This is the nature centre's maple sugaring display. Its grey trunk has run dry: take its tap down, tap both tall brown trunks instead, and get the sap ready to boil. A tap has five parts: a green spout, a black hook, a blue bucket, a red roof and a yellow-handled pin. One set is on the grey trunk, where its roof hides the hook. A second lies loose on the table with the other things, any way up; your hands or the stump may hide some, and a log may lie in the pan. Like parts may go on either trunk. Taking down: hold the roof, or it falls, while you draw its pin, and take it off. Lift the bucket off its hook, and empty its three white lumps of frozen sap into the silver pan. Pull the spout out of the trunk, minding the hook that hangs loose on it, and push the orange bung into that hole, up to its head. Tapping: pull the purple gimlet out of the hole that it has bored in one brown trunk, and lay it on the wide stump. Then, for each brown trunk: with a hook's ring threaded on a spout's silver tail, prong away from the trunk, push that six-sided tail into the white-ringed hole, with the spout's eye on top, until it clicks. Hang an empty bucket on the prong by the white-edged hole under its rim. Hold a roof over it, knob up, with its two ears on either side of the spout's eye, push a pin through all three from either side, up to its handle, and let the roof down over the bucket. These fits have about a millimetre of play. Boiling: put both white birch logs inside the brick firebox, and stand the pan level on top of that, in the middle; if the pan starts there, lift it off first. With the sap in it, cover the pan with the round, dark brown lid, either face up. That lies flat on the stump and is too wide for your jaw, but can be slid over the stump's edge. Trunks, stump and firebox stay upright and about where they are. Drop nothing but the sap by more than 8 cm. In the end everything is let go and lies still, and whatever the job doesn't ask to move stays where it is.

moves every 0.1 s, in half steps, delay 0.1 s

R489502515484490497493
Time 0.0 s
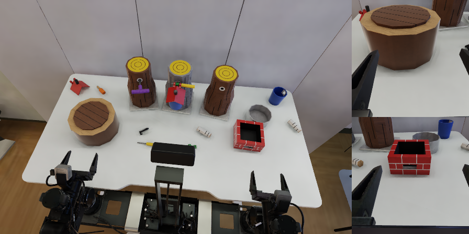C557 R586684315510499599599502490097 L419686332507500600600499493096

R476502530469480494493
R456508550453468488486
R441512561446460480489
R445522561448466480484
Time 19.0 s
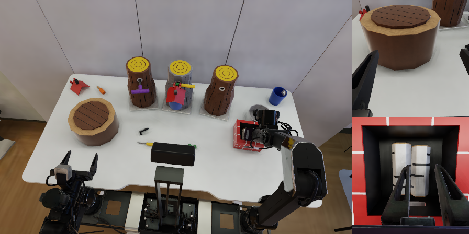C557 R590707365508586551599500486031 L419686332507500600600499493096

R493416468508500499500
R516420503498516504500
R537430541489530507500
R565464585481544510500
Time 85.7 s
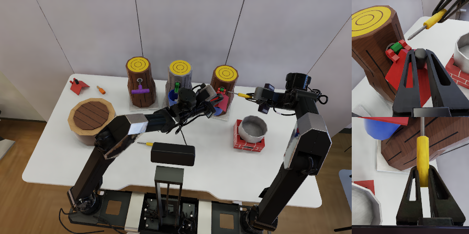C557 R576668389437554556525446580012 L548662384584511553550520416014

hold
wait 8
R494500500
R490498501
R488498501
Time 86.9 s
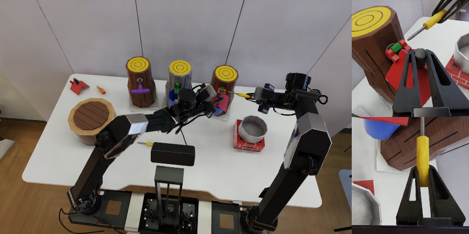C557 R576668389437553556525446580012 L548662384584511553550520416014

R490498501
R490498501
R490498501
R488496501
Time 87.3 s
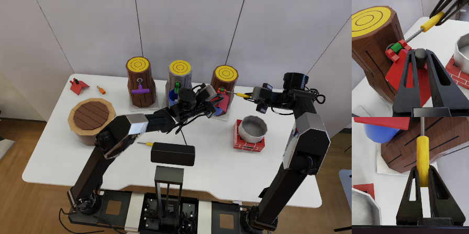C557 R574669389436554555525447581012 L548662384584511553550520416014

R486496501
R484496501
R486496501
R486496503
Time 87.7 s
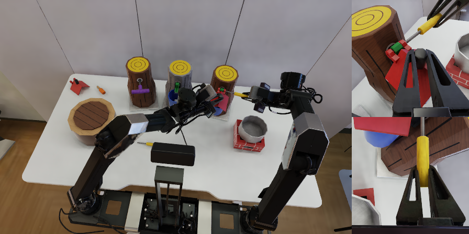C557 R572669390436553555525447581012 L548662384584511553550520416014

R484496503
R480498504
R476498504
R480498504
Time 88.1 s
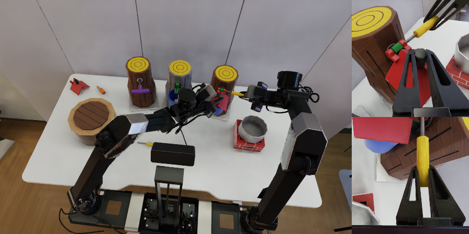C557 R569668391436553556525446580012 L548662384584511553550520416014

R482498503
R488500503
R488500503
R486498503
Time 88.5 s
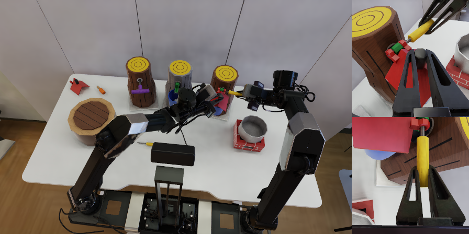C557 R566668392436553555525446581012 L548662384584511553550520416014

R488498503
R488500503
R486500503
R490502503
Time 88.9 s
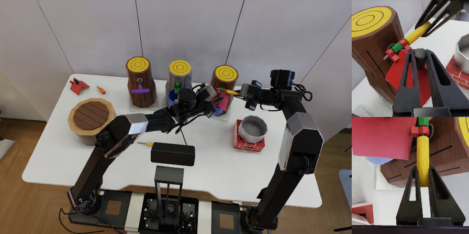C557 R564668392436553555525446581012 L548662384584511553550520416015

R496502500
R496500500
R496500500
R496500500
R496500500
hold
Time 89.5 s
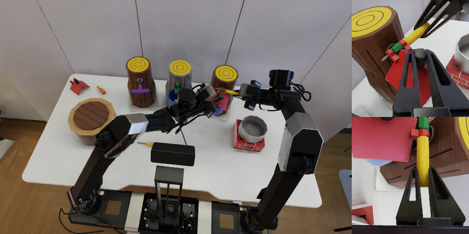C557 R563668392437553556525446580012 L548662384584511553550520416015

hold
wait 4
L502504498506502500490
L502508496512502499490
L502506496514500497490
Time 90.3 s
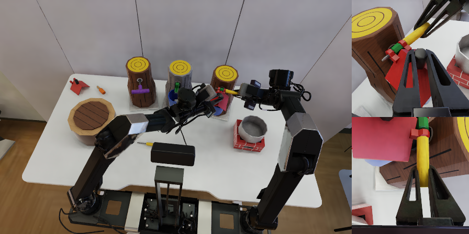C557 R563668392437553556526446580012 L548662384584509553550522416015

L502506496514500495490
R498502500498500500515 L504504496508502497515
R498502500498500500515 L502502496502502500515
R500500500500500500512 L502502498500500500512
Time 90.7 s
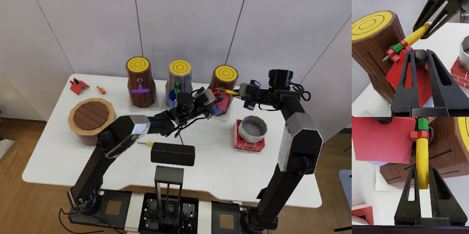C557 R562668392437554556525446581020 L548663384585504553550527418021

R510496499
R510494499
R506498500
R504498498
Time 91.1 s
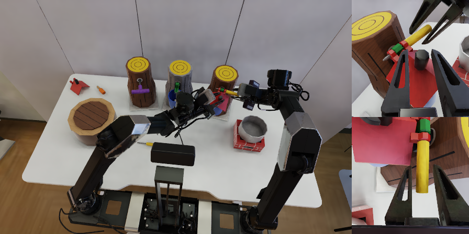C557 R562668393437554556525446581026 L548663384585504553550527418028

R513484489 L483496489
R524474480 L464490481
R540460469 L439488467
R547448462 L422478460
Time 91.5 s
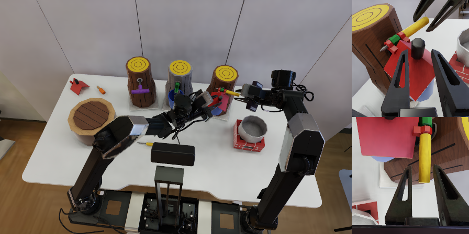C557 R565667389436555555525448582026 L545664381585506553550527418028

R499448458502514502526 L395480465496490496500
R444452458500526504526 L373478474490480497500
R392458451500528506532 L356474482486472497500
R378468454499530508520 L350468482484470497500
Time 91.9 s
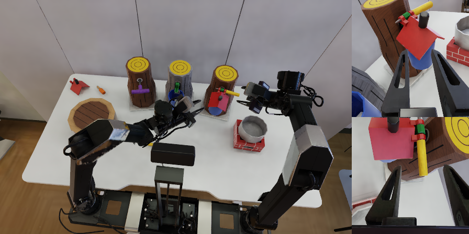C557 R563658382444554563539450577055 L526663375580508559556522420028

R367490463501528514510 L348470480484470497500
R363506473502530522500 L348470480484470497500
R369540489501528532500 L348472480484470497500
R374564504503526540500 L348472480484470497500
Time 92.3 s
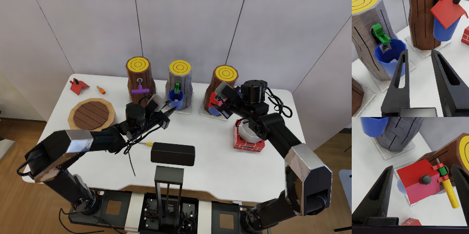C557 R539655378456546577565457562070 L498660371567517572571512431028

R389590519504524544520 L348470478486470497500
R396606525504522544520 L350468478486470497500
R412604525503522538510 L350468478486470495500
R419594521503518534500 L350470478486470497500
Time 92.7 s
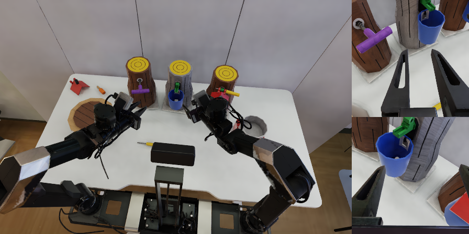C557 R519668383461527588587481545088 L470658368551528581584504445028

R441568515502512526500 L350468480488468497500
R459550509501508516500 L350470480488466497500
R480524504501504508500 L350472480488466499500
R490510499 L350472482486466499500
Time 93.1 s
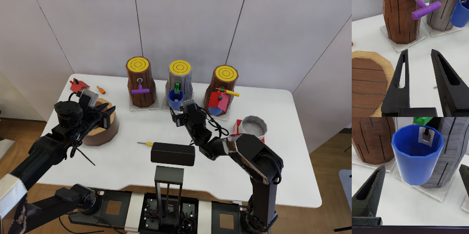C557 R509679386465519592593495536089 L443655364537538585592498461028

R498504498 L366478487488466499500
L383484492488468499500
L405494494488474499500
R498504498 L417494497488478499500
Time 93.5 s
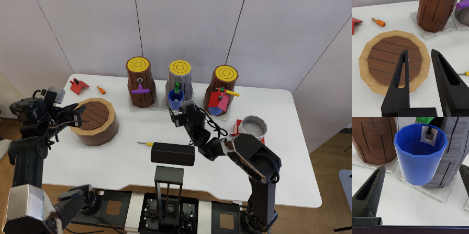C557 R509680386465519592593496536089 L422651361524544586597496475028

L452496498494486498500
L478498502498492498500
L496500498
L498500498
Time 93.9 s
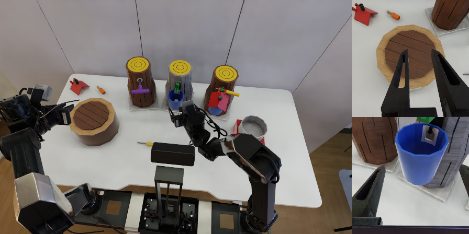C557 R508680386465519592593496536089 L412650360516548586599495485028

hold
hold
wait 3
R495502514
R492502527502502498500
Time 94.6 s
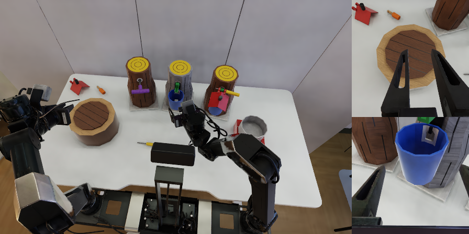C557 R508680386465519592593496536089 L411650360516548586599494485028

R487504539
R484502543
R491500531
R492500525
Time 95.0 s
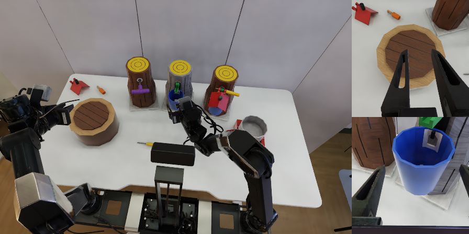C557 R506682392466519592593495535089 L411651360516548586599494485028

R492496527
R490498529
R492500527
R494498519
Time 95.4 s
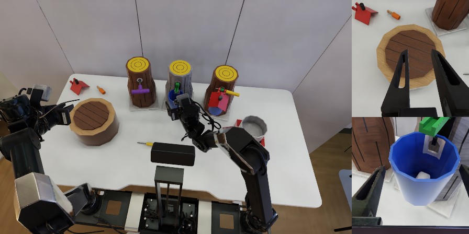C557 R505682396466519592593495535089 L411651360516548586599494485028

R497496510500500500460
R498494506500500500460
R498492504502500502460
R498492504502500502460
